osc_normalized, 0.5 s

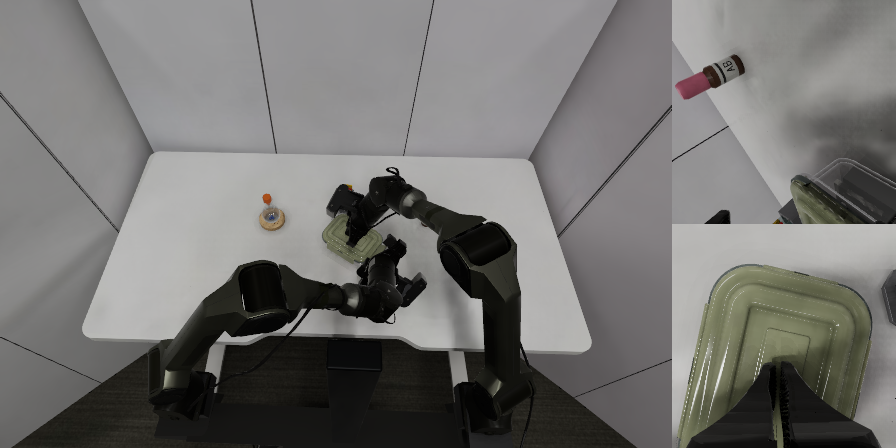R 379 -24 74, 12 32 -94, 95 -32 1, 0. L 319 -101 83, 84 -7 -54, -41 58 -70, 71. Camera -162 -14 910, 56 3 -83, 5 -100 0

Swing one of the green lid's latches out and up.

[0.001, -0.001, 0.000, 0.000, 0.000, 0.000, 1.00, 0.001, 0.002, 0.003, 0.000, 0.000, 0.000, -0.41]
